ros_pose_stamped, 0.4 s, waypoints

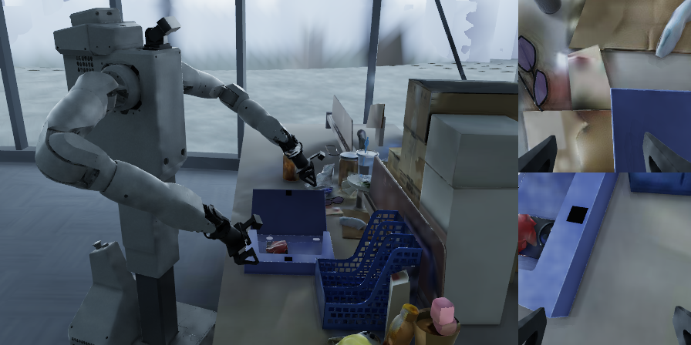R 532 -207 145, 42 56 -72, 58 -77 -26, 89. L 561 435 158, 52 18 -83, 27 -96 -4, 61. Base. Head 19 55. Camera 1028 -1393 884, -35 87 -34, 93 37 0
right_pose: {position: {x: 0.5317, y: -0.2073, z: 0.1445}, orientation: {x: -0.892, y: -0.250, z: -0.301, w: 0.228}}
right_gripper: {position: 0.0894}
left_pose: {position: {x: 0.5610, y: 0.4352, z: 0.1585}, orientation: {x: -0.949, y: -0.124, z: -0.283, w: 0.056}}
left_gripper: {position: 0.0608}
base: {forward: 0.0000, left: 0.0000, turn_left: 0.000}
head: {pan: 0.327, tilt: 0.956}

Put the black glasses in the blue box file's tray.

right_pose: {position: {x: 0.5316, y: -0.2074, z: 0.1446}, orientation: {x: -0.892, y: -0.250, z: -0.300, w: 0.228}}
left_pose: {position: {x: 0.5747, y: 0.5360, z: 0.1521}, orientation: {x: -0.907, y: -0.286, z: -0.292, w: 0.104}}
left_gripper: {position: 0.0622}
